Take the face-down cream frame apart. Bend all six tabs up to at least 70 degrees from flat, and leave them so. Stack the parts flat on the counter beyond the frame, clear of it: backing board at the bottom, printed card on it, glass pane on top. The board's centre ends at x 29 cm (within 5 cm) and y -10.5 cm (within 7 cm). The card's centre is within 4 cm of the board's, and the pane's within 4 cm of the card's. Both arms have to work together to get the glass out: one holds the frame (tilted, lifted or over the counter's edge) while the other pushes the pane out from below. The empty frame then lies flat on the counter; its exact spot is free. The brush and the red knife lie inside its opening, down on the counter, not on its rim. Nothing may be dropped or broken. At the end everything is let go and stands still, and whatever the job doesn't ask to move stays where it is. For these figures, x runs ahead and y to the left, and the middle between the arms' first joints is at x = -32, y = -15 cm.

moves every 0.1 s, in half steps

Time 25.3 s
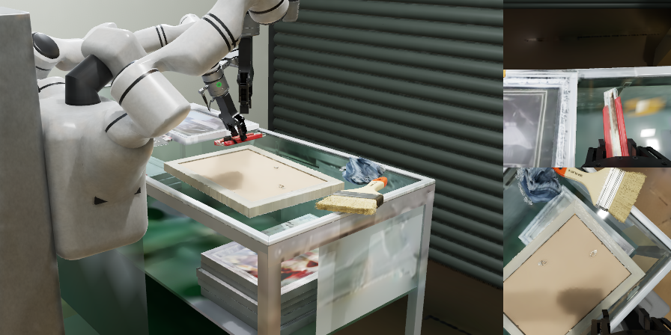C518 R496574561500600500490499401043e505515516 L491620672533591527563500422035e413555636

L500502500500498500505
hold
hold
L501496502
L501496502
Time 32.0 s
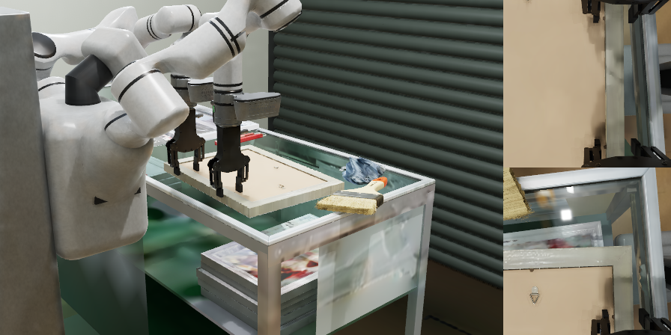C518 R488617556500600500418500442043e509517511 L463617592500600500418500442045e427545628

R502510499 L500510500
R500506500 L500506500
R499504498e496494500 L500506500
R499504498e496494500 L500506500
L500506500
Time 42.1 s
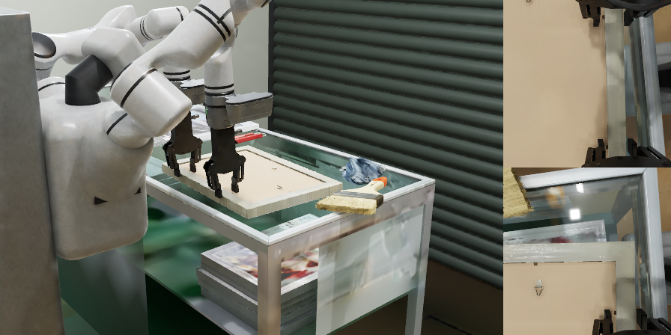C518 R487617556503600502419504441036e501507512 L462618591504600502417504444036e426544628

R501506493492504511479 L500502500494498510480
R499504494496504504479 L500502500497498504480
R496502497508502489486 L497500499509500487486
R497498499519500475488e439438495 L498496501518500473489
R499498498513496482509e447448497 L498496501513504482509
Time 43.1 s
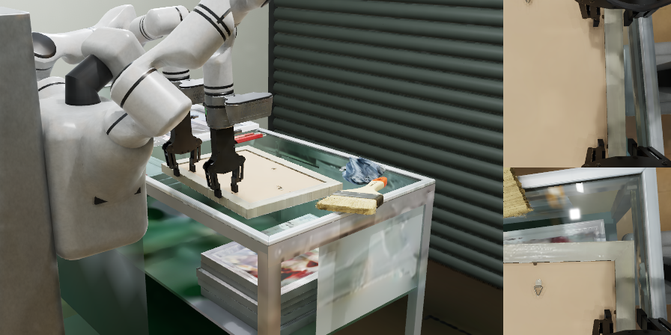C518 R486617556503600503419504441036e501507512 L461617591504600502417504444036e426544628

R502508495492502511479 L500502500494498510479
R500504496496502504479 L503500501497498504480
R498500496508502489486 L500498500509500487487
R499498498519502475489e439438495 L500496500520500472490
R499498498513498482509e447448497 L500496500514504479511
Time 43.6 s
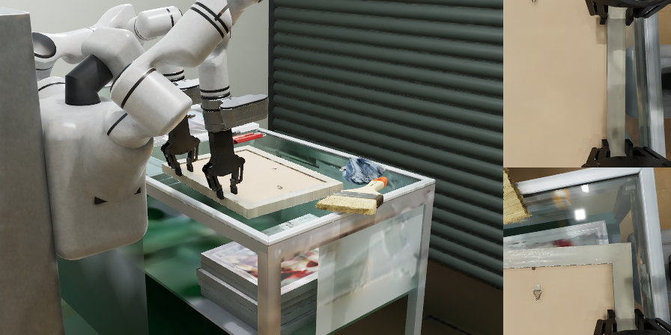C518 R487618555510599507418512444029e499506511 L461617590511599507419513442026e425544628

R497496499504496494509 L500496500504506496512e504504498
R498500501496498506507 L504498503496500506510e504510498
R498502501491500513500 L503502501491500513500
R499504498488504517500 L502504499489498514500
R496504497487504518500e547550505 L502502499489498514500
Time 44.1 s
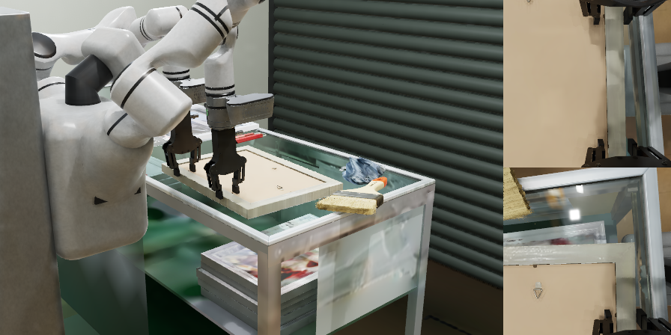C518 R486617556503600502419504441036e500507512 L462617591504600502418504443036e426545628

R496504497492502511480e541546502 L500502500494498510479
R502508495497502504480 L501500502497498504479
R500502496498502501487 L500500500500500500487
R498500496498500501489 L501498502500500500492
R498500496498500501489e513512498 L500498500500500500492
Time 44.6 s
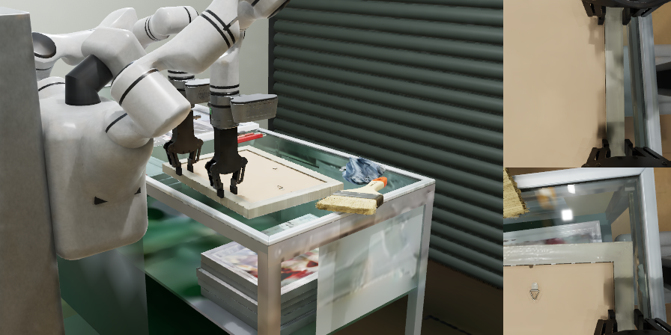C518 R486618556500600500419500442027e505512512 L461618590500600500418500443024e426546628

R498500496498502501489e512512496 L500498500500500500492
hold
hold
hold
R499502498510500488490
R499502498519500475490
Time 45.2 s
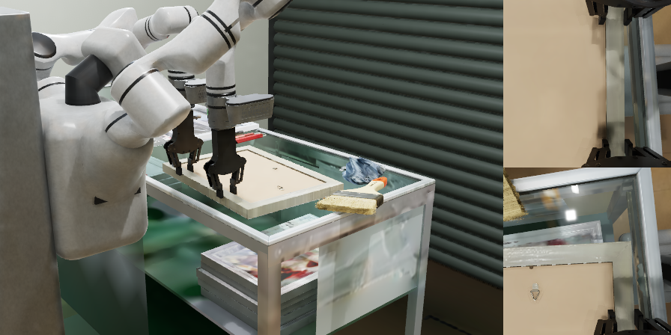C518 R486618556506600504417507444028e504511511 L462618591501600500418500443024e426546628

R501500497513496480514
R500496500504496491510
R499498503496498506507
R497500504492498515500
R499502503490502516500
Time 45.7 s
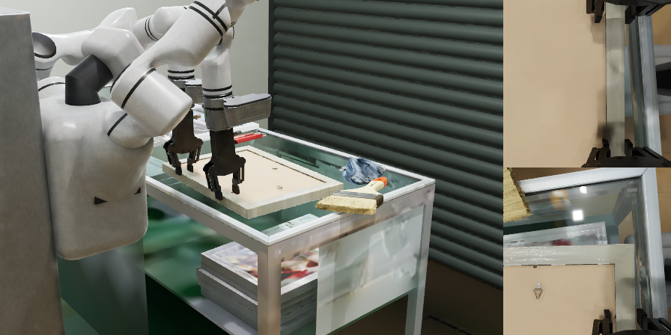C518 R487618555506600503419507442037e499506511 L461618591500600500418500442024e426546628

R496504502490502516500e547550504
R496504502494500510479e541546502
R505506497497502504479
R502502495498500501486
R503500496497500499490
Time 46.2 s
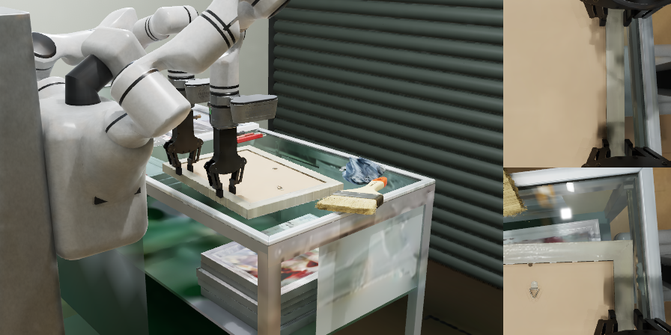C518 R486618556500600500418500442026e505512512 L461618591500600500418500442024e426546628

R503502496497500499490e511512499
R503502496500500500490e510512497
R504502498
R504502498
R504502498
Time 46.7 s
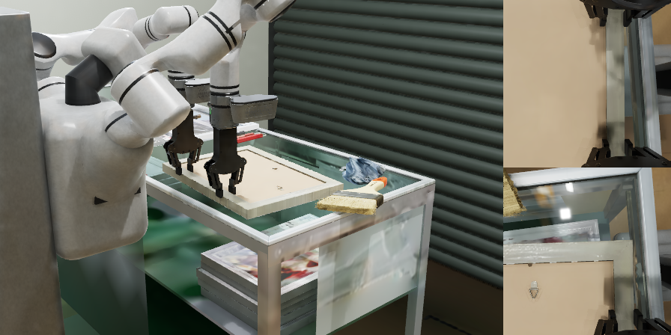C518 R486618556499600500418499442026e505512512 L461617590500600500418500443024e426546628

R504502498
R504502498
R504502498
R504502498
R504502498
R504502498
R504502498
R504502498
R504500498508500485490
R504500498517500471490
R504498498513494480514
R500500500500500500512
R500500500500500500509
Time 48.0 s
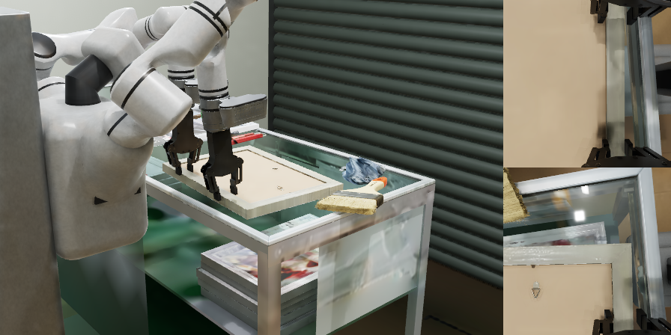C518 R486618555508600505418510444036e498505512 L461617591500600500418500443025e426546628

R500502504
hold
R500496500500498500479 L502496499
R500492500500498500479 L500492500
R498484501498498505500 L503484501500500500514
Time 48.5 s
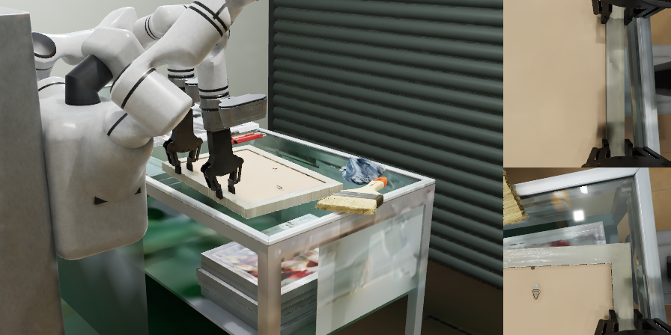C518 R486617555508600505418509444025e499505511 L461616590500600500418500443026e426545628

R502478504494496510505e532526488 L503480501502500499505
R504474504493498513517e538534492 L503478501502500499515
R505478502493498513516 L500480500500502500509
R502488499495500507509 L501488502500500500507
R499496503
